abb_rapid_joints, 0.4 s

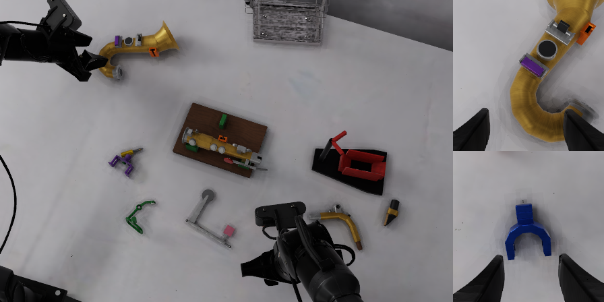R joints 37 101 -51 0 45 13, 216 -112 44, -1 -1 -100, 46 -89 1, 41. L joints 24 131 -86 -61 46 101, 499 394 47, 55 -41 -73, -55 -83 5, 59. Camera 91 -45 899, 32 12 -94, 34 -94 0
T_ROB_R: MoveAbsJ [37.4,101.1,-51.1,0.3,45.2,13.2], vmax, fine, tool0;
T_ROB_R: g_MoveTo 41.4;
T_ROB_L: MoveAbsJ [23.7,131.1,-86.3,-61.5,45.8,101.5], vmax, fine, tool0;
T_ROB_L: g_MoveTo 59.1;

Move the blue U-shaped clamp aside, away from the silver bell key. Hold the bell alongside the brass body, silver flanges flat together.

T_ROB_R: MoveAbsJ [37.2,98.8,-48.9,0.8,44.6,4.6], vmax, fine, tool0;
T_ROB_R: g_MoveTo 42.3;
T_ROB_L: MoveAbsJ [24.1,133.1,-88.6,-63.8,47.7,103.9], vmax, fine, tool0;
T_ROB_L: g_MoveTo 58.7;
